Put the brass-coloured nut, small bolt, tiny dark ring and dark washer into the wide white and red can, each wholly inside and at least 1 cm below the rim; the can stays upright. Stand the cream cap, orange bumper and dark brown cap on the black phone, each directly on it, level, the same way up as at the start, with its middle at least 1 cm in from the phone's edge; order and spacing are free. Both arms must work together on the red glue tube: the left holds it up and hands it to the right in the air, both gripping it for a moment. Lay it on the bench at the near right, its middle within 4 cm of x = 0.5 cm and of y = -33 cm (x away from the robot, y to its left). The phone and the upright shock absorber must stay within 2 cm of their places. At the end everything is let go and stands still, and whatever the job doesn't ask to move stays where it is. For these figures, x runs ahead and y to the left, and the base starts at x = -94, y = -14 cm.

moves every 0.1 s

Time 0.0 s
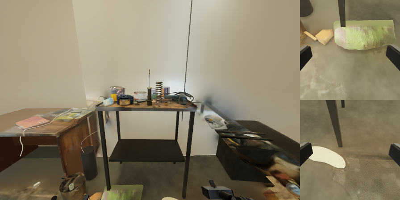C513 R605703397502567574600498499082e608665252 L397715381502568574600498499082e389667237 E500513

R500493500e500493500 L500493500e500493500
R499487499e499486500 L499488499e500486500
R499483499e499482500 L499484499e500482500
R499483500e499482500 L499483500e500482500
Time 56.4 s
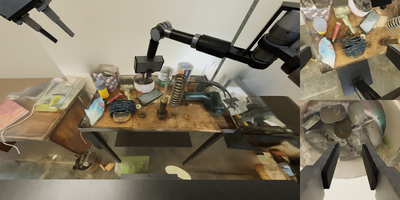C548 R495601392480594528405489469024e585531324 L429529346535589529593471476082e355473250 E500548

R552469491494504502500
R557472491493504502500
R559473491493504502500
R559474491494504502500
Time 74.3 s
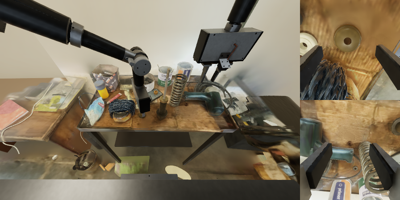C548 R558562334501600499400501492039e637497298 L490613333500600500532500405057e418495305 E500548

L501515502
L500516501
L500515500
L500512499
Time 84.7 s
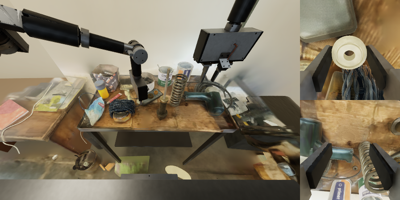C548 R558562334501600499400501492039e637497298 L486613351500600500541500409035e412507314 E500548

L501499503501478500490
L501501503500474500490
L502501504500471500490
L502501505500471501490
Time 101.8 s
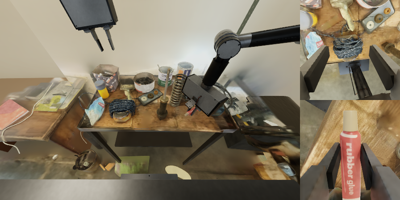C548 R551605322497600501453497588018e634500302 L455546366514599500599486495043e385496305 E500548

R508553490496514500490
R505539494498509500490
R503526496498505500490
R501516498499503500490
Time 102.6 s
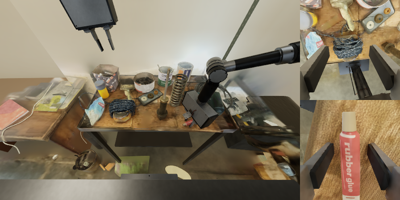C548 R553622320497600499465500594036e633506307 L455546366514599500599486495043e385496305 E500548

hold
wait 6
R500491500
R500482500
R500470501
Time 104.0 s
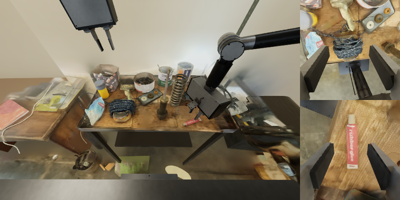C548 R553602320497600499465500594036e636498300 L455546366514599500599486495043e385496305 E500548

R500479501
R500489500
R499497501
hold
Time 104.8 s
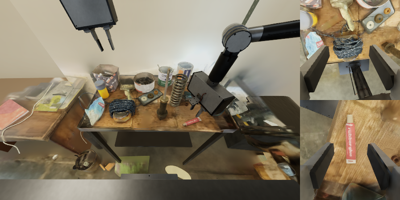C548 R553598320497600499465500594036e637496298 L455546366514599500599486495043e385496305 E500548

hold
hold
hold
hold
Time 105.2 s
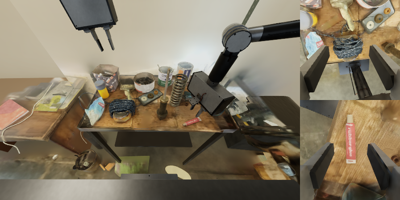C548 R553598320497600499465500594036e637496298 L455546366514599500599486495043e385496305 E500548

hold
hold
hold
hold
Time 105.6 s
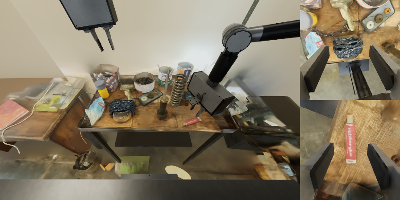C548 R553598320497600499465500594036e637496298 L455546366514599500599486495043e385496305 E500548

done
